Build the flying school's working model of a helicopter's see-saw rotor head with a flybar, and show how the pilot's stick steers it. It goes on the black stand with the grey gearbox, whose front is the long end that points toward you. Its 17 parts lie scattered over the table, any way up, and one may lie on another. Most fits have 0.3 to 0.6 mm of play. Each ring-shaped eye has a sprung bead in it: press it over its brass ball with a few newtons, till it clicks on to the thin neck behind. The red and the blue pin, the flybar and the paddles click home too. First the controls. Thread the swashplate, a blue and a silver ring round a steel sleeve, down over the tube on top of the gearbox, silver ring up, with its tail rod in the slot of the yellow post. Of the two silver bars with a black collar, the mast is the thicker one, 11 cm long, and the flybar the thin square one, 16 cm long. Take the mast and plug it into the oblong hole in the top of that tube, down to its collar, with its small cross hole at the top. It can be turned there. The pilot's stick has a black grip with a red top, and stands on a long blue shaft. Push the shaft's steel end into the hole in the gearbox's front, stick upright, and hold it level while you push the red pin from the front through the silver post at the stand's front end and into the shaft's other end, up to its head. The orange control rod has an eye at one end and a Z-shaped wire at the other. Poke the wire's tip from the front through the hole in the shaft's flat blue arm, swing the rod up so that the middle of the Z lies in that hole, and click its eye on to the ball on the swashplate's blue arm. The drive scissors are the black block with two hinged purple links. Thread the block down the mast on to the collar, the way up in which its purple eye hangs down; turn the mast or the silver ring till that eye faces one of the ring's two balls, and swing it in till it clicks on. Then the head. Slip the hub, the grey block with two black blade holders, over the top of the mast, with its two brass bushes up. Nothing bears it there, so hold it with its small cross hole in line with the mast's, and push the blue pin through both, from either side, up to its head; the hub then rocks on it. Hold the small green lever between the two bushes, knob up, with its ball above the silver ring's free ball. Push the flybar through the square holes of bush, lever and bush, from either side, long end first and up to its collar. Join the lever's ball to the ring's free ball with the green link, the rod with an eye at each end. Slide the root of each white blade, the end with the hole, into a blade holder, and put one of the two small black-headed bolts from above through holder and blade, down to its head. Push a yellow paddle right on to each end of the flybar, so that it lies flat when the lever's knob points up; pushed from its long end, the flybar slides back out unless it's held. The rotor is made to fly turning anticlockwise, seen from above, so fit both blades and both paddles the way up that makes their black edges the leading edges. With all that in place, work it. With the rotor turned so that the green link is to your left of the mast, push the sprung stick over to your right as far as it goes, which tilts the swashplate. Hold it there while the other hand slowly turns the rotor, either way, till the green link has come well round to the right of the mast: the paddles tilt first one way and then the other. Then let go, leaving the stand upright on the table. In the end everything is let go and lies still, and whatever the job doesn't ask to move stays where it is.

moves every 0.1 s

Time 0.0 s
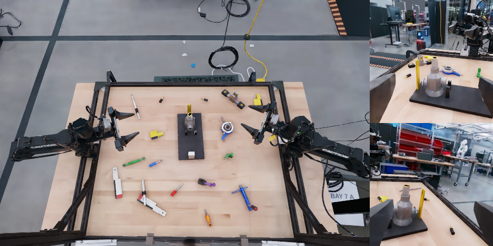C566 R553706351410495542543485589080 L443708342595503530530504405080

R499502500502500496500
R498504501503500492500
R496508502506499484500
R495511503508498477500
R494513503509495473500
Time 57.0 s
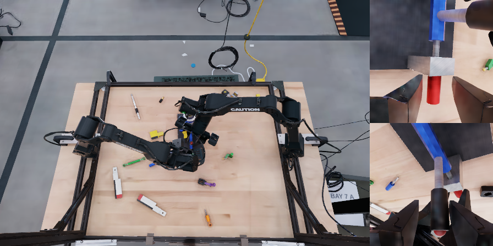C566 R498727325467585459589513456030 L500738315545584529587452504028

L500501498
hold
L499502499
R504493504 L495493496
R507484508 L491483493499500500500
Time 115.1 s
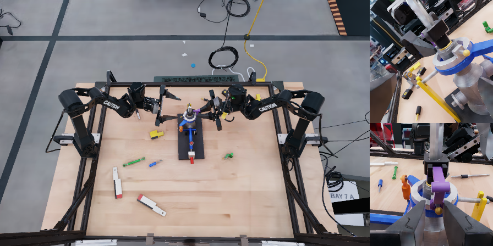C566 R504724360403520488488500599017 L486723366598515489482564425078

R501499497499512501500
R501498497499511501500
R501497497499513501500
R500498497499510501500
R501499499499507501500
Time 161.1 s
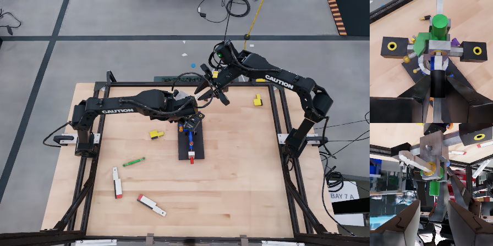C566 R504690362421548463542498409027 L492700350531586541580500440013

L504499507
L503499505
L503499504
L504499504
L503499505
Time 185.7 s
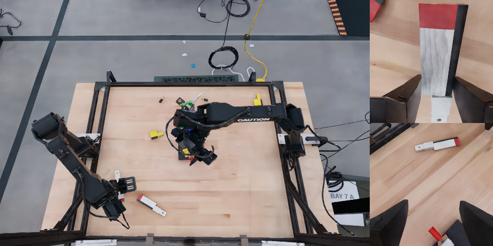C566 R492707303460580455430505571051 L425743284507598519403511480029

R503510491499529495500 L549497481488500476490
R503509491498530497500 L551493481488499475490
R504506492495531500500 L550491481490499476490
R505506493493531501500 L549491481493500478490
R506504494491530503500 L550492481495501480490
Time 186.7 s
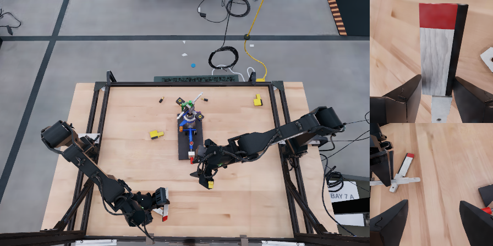C566 R500712297428569492519531593051 L476736267574567500435571474029

R513498499482525509500 L554481496499494476490
R514499500482524510500 L553480500500493475490
R515499501481522511500 L551478507501490474490
R516498502480521511500 L549476513501488474490
R517497503479521511500 L542477521500485475490
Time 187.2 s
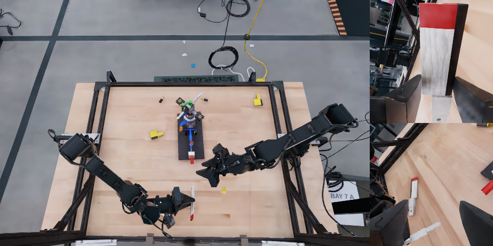C566 R506711297417556503542560568051 L500727268593534511471590468029

R518498504478520512500 L536479526500484475490
R519499505477518513500 L526484529500483478490
R519499506477517513500 L519487530499483481490
R519499507477516512500 L510493523499488487490
R519499507477515512500 L505496515499492492490
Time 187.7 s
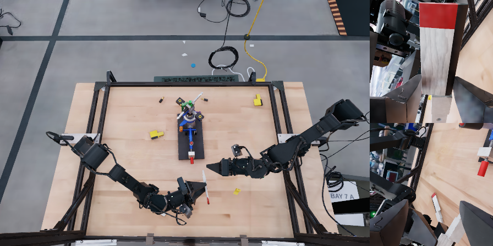C566 R516710299409538514540589521051 L513720282593499538515593466029

R517500506479512511500 L502498507500496497490
R515501505482510510500
R509505499486506508500
R505509494488504506500
R502515484487501506500
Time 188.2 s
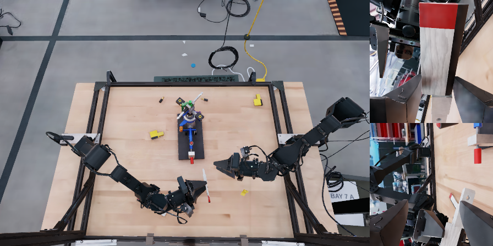C566 R521711299406529517528596493051 L513720283592498540517592466029

R502522478485500506500
R503525476483499506500
R505524477483499506500
R505517484487500504500
R504511491492500503500
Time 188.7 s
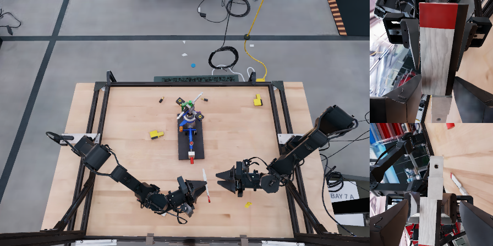C566 R523721288403523509519592467051 L513720283592498540517592466029

R502505497496500501500
hold
hold
hold
hold
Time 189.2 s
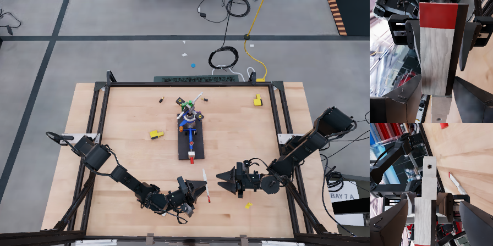C566 R524723288403523509519592465051 L513720283592498540517592466029

hold
hold
R493500500500500500486
R487500501500500501486
R482501502501500501490
R482501502
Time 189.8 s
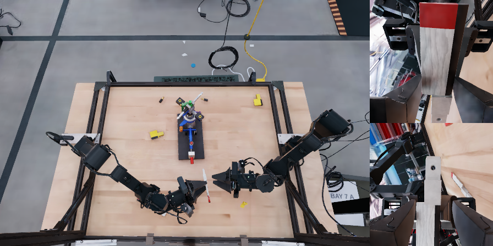C566 R518723288403522509518592465036 L513720283592498540517592466029

R485501501
R488501501
R493501501
R494501501
R495502500
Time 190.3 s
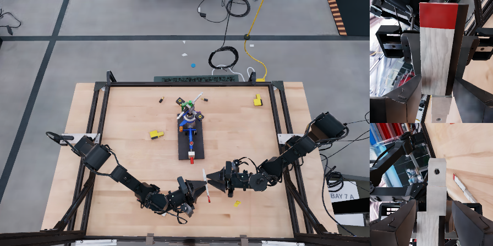C566 R513723289403522509518592465036 L513720283592498540517592466029

R494502500
R495502500
R495501501
R497501501
R497501500
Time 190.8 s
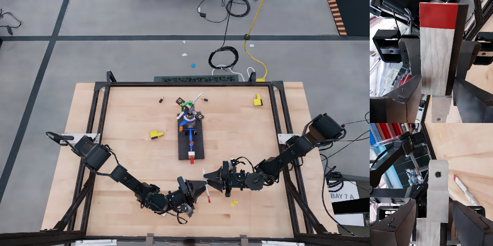C566 R511723289403522509518592465036 L513720283592498540517592466029

R496502500
R497501500
R499501501500500501464
R500501501500500500464
R500501500500500500477
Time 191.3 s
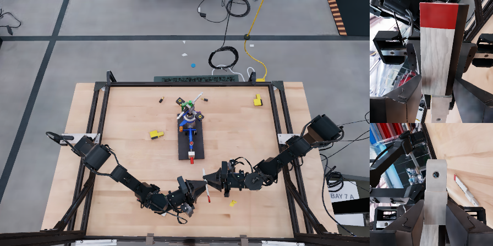C566 R510724289403522508518592465020 L513720283592498540517592466029

R500500500500500500481
R500500500500500500481
R500500500500501500481
hold
hold
hold
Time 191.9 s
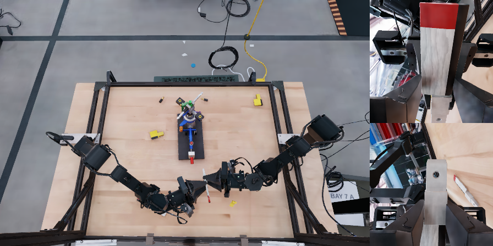C566 R510724288403522509518592465019 L513720283592498540517592466029

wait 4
L500501500500500500517
L500500500500500500518
L500500500500500500515
hold
hold
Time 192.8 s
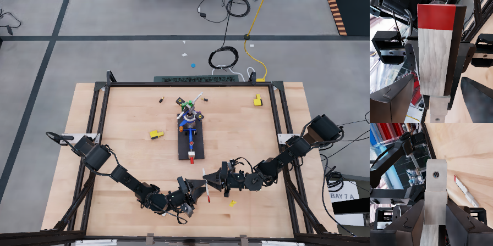C566 R510724289403522510517592465019 L513720283592498540517593466045

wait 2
L492501497
L485501494
L484501493
L491500496
L493501497
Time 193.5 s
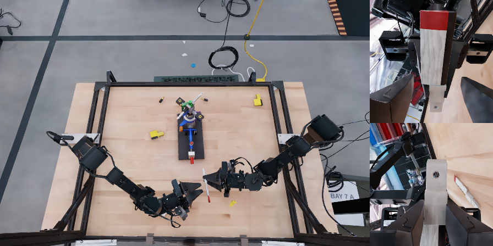C566 R510724289403522510517592465019 L508720280592498539517592466045

L492501497
L492501497
L494500498
L495501498
L495500498
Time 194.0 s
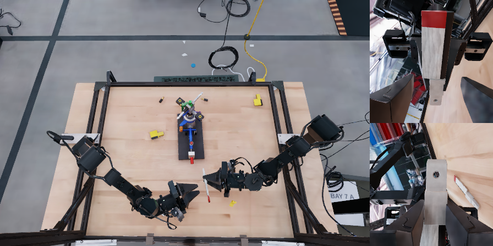C566 R510724289403522510517592465019 L505720279592498540517592466045

L495500498
L495500498
L496500499
L498500499
hold
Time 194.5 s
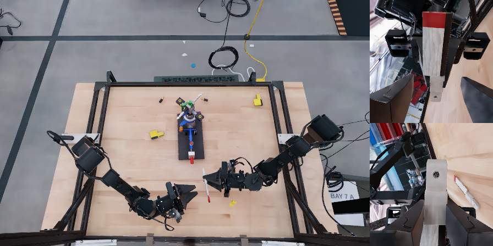C566 R510724289403522509517592465019 L503720279592497540517592466045

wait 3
R497500502503499498490
R494500504506498496490
R489500509513497492490
R486500513519496488490
R486499519522494485490
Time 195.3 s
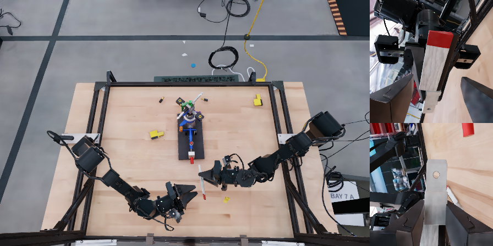C566 R506724293406533510531594485019 L503720279592497540517592466045

R487498522523493484490
R491497525522491483490
R495496526521490481490
R501493529520489481490 L501498505496500499505
R505492529519488480490 L502497510492500497505
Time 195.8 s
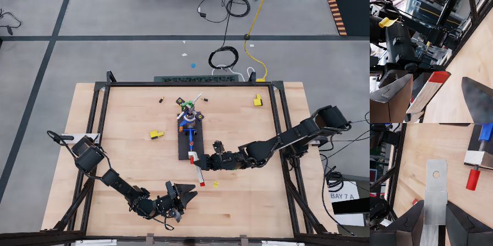C566 R503723305417555511556580521019 L503720279592498540517592465047

R513489531517487480490 L505494520483499494507
R518487531514487480490 L506491528477498491500
R523487528511487481490 L506489534472497489507
R524487525509487483490 L504490535472498489505
R522489520507489486490 L502490535471498489507
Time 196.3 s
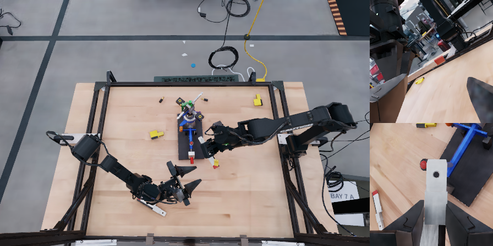C566 R513716320439578508570549553019 L506715294590501544534564431058

R519491516506491488490 L501491534471497489500
R512495515506493489490 L500492535471496489506
R507497518507494489490 L498493535471496488500
R504500523510493485490 L496494534472496488507
R504502527513492482490 L496495534472496487505
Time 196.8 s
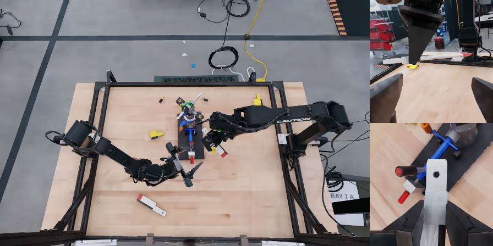C566 R518714329453588511570530565019 L505711310587505549547520414066

R506501528513491481490 L494496533472495487507
R506501528511491481490 L493495532472495487505
R505501520507493486490 L491497532472495487507
R503500512505495491490 L489498532472494487505
R502501505502498496490 L489499528474495488505
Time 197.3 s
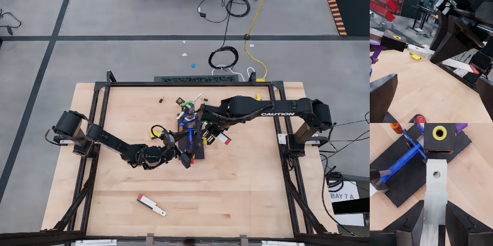C566 R520714340476595521564500577019 L501709328584511554554463424077

R501500502 L490498525476495489500
L493500517484496492500
L495500511490497495500
L498500505496499498500
L499501502
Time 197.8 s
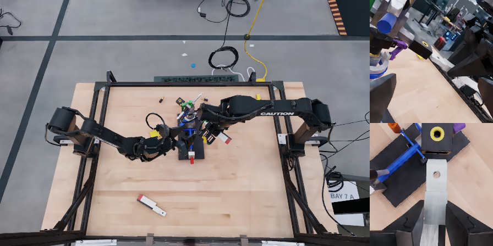C566 R520714340476595521564499577019 L498708335582514556553443437079

hold
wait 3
R500499499
R499499498499501502490
R498499500
R498500502
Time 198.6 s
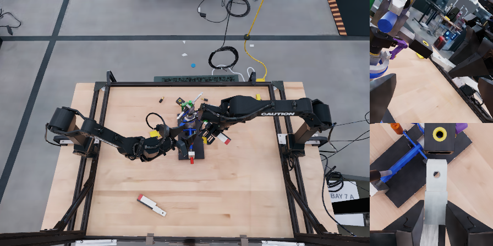C566 R520714340475595520564501576019 L498709334582515555553443437079

R497499504
R496499504
R496500504
R497500502
R497500502
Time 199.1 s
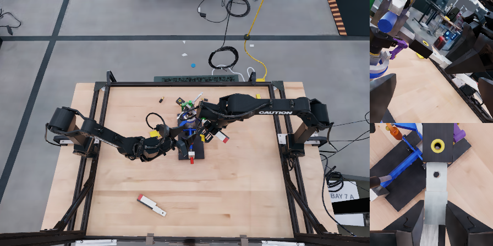C566 R518714342475595520565501576019 L498709334582515555553443437079

R497499503
R498500501
hold
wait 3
R498500503
R496499504
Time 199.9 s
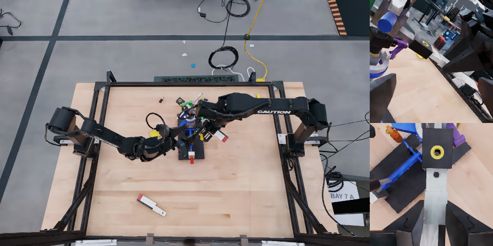C566 R517713343475595520565501576019 L498709334582515555553443437079

R494499505501499500490
R495500504
R495500504
R496500503
R497500502
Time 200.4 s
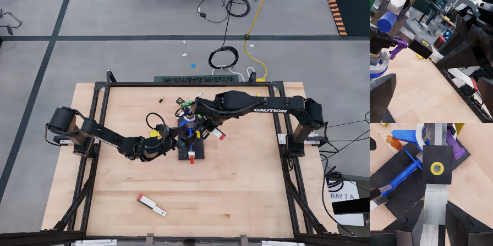C566 R515713345475595521564500577019 L498709334582514555552443437079

R497499502
R496500503
R497500503500500501490
R498500501
hold
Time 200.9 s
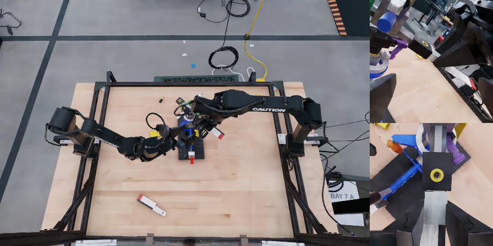C566 R514713345474594520564501577019 L498709334582514555552443437079

hold
hold
R500500500500500500517
R500500500500500500517
R500500500500500500514
hold
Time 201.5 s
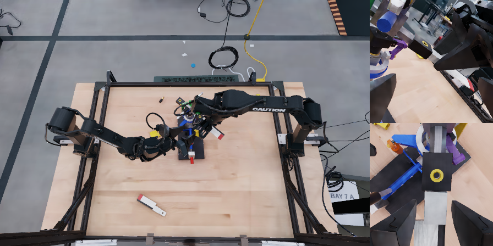C566 R514713345474594520564501577035 L498709334582514555552443437079

hold
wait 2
R501495499
R503491498
R505483497
R507478496
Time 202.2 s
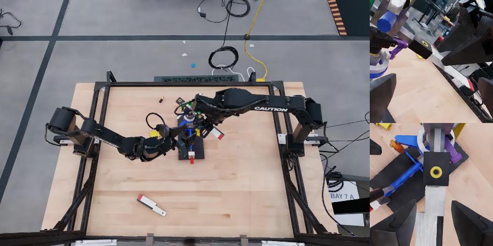C566 R514710345474595520564501577035 L498709334582514555552443437079

R510476500500498499509
R513478504500496498509
R515481510500494497511
R517482514500493497507
R515488514500493497500
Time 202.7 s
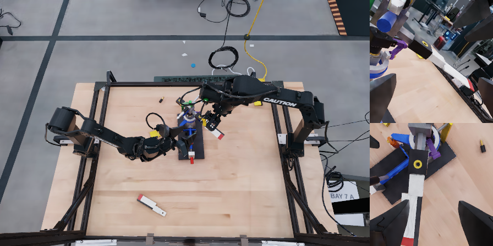C566 R521698349476595518558499582049 L498709334582514555552443437079

R511493512500494498500
R505503515500494498500
R501509518500493498500
R500519527499490498500
R499526534499488497500
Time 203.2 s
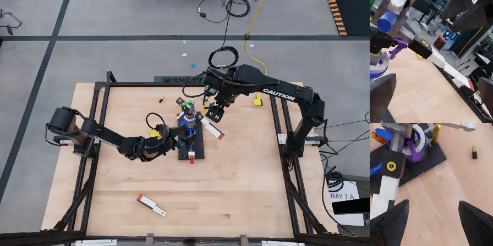C566 R523702359477596514546498589049 L498709334582514555553443437079

R502531539499487497500
R504532541499485498500
R506531539499486499500
R506529536500488499500
R502528530500491500500
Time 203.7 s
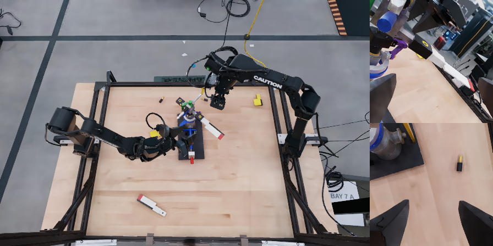C566 R526717378477597507525499597049 L498709334582514555553443437079

R499529528500492500500
R495534527500493501500
R492538529500494501500
R492538527500494501500
R495536525500495500500
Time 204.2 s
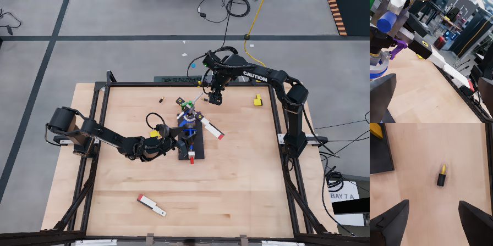C566 R523735392475597504514499599049 L498709334582514555552443437079

R497525517500496500500
R499516510
R499506504
R499502501
hold
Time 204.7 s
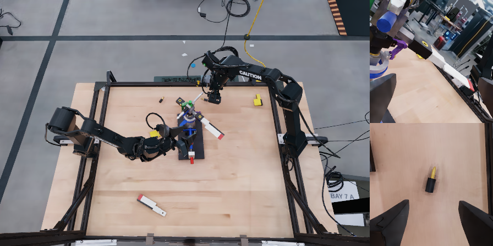C566 R523741396474597503512499599049 L498709334582514555552443437079

hold
hold
R499502500500502501488
R499504499499504501488
R498508498499508501483
R496510497500512501489
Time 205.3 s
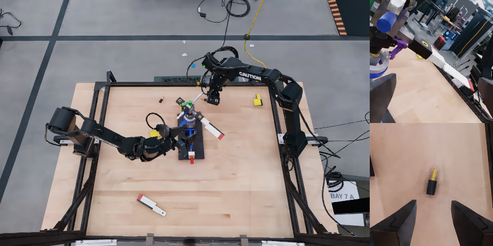C566 R522742395474596504516500599034 L498709334582514555552443437079

R496516498500513500493
R495518499500511500500
R495519499499507500500
R495519500499504500500
R496516501
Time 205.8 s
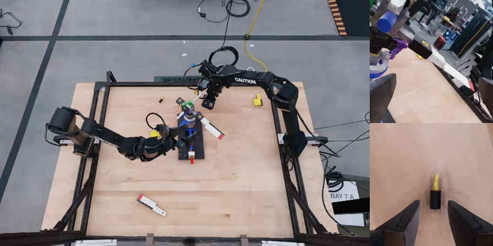C566 R520751395475596508532500595027 L498709334582514555552443437079

R497512502
R498507501
R499505500
R500502500500500500472
R500502500500500500472
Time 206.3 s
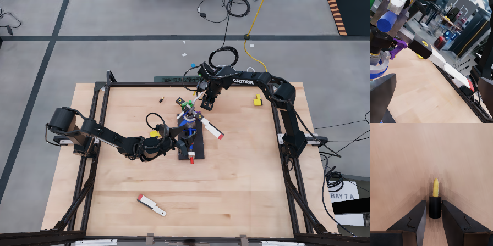C566 R519754395475596508532500595015 L498709334582514555552443437079

R500501500500500500484
R500500500500500500489
R501500499500500500489
R500500500500500500489
R502495499
R503490499
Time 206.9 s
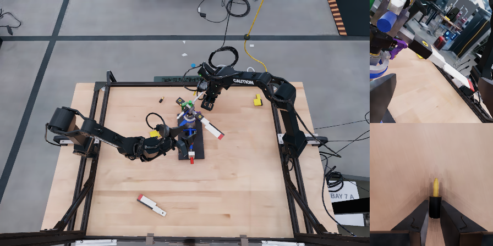C566 R519754395475597508532501595011 L498709334582514555552443437079

R505481498
R507474498
R506477498
R504483499
R502491500
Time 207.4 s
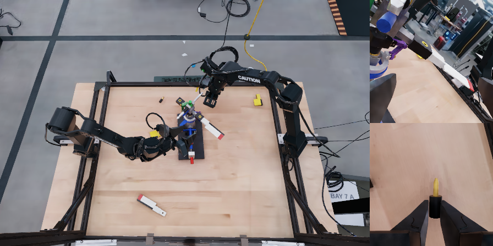C566 R522745394475597508533500595011 L498708334582514555552443437079

R500496500
hold
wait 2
R503495495499504503490 L502500500500500503500
R505491491498508505490 L505502499500500506500
R509483482495515509490 L509502498500500511500
